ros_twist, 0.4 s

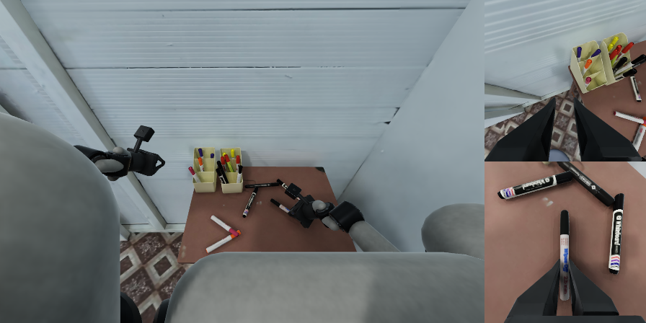R 415 -129 22, 37 43 -83, 76 -65 1, 14. L 509 353 204, 66 -25 -71, -35 -94 0, 29. Base. Camera 63 58 665, 70 0 -72, 0 -100 0

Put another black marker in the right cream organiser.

right_twist: {linear: {x: 0.000, y: -0.001, z: 0.000}, angular: {x: 0.00, y: 0.00, z: 0.00}}
right_gripper: {position: 0.025}
left_twist: {linear: {x: 0.000, y: 0.000, z: 0.000}, angular: {x: 0.00, y: 0.00, z: 0.00}}
left_gripper: {position: 0.030}
cmd_vel: {linear: {x: 0.000, y: 0.000}, angular: {z: 0.000}}
